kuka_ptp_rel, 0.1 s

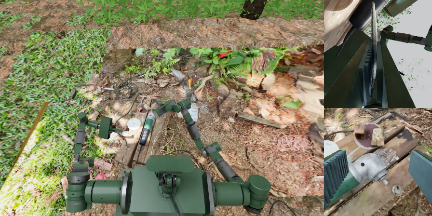R joints 149 -104 -114 -70 20 86 -4, 614 60 161, 52 43 -74, 65 -76 1, 64. L joints -118 -70 93 -56 -106 113 -36, 463 321 65, -26 -96 0, 65 -17 74, 5. Camera -158 40 1267, 57 -1 -82, 1 -100 2

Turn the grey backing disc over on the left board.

R: GRIP(64.2)
L: PTP_REL {A1 0.02, A2 1.44, A3 3.22, A4 0.01, A5 -2.58, A6 -1.63, A7 -9.99}
L: GRIP(0.0)
